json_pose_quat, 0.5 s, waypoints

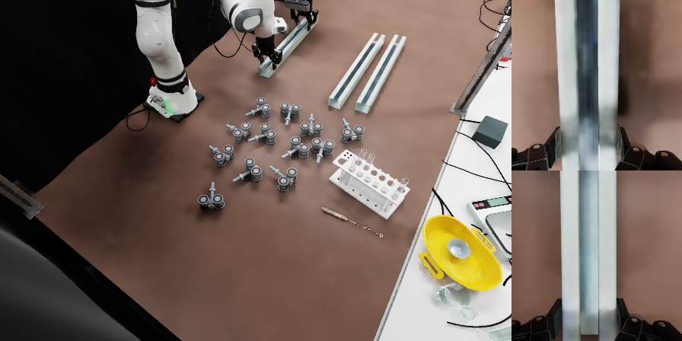R 201 -147 32, 0 10 -100, 100 2 0, 57. L 191 208 30, 0 1 -100, -100 -2 0, 57. Camera 843 -1145 870, -36 46 -81, 84 54 -7
{"right": {"position": [0.201, -0.147, 0.032], "rotation": [0.036, -0.698, -0.714, -0.034], "gripper": 0.057}, "left": {"position": [0.191, 0.208, 0.030], "rotation": [0.002, -0.712, 0.702, 0.002], "gripper": 0.057}}

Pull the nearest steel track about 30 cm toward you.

{"right": {"position": [0.146, -0.143, 0.028], "rotation": [0.035, -0.698, -0.715, -0.036], "gripper": 0.030}, "left": {"position": [0.140, 0.214, 0.028], "rotation": [0.004, -0.713, 0.701, -0.002], "gripper": 0.030}}
